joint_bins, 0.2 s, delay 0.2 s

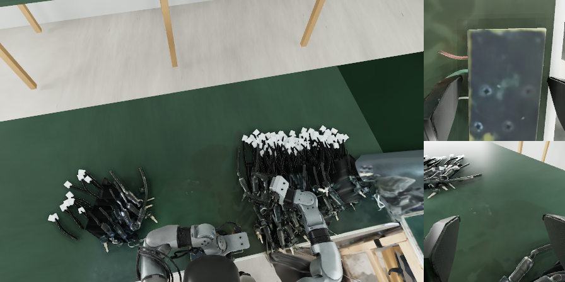R joints -51 -63 33 22 61 -3 61, 353 -126 175, 38 90 -22, 92 -40 -1, 69. L joints -75 23 -69 -10 -93 73 31, 177 -53 13, 4 -36 -93, -98 -18 3, 71. Camera 74 16 1054, 45 -1 -89, -1 -100 1

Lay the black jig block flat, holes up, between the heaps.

128 128 128 128 128 128 128 218 116 141 144 117 90 139 151 226
